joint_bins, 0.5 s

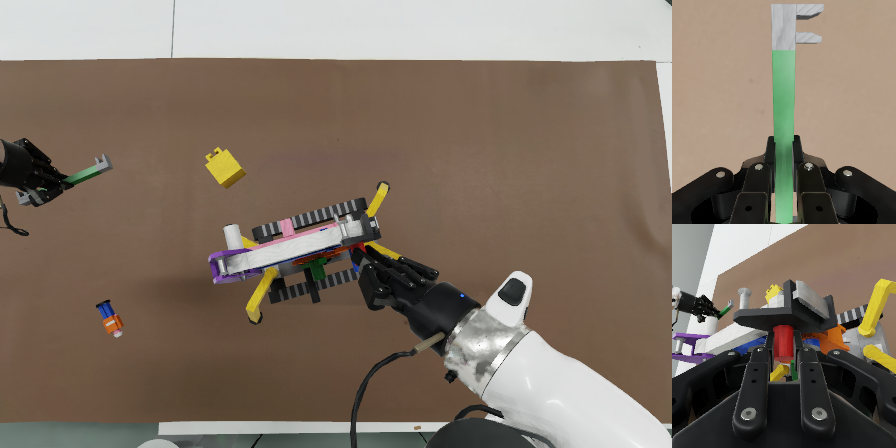R joints 53 -14 -9 -139 83 179 -33, 473 -43 256, 54 62 -57, 15 -74 -66, 20. L joints -3 22 12 -104 -6 127 -99, 630 551 61, 0 0 -100, 91 42 0, 14. Camera 462 0 748, 11 0 -99, 0 -100 0

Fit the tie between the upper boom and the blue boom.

128 128 128 128 128 128 128 0 132 105 130 125 133 120 155 0
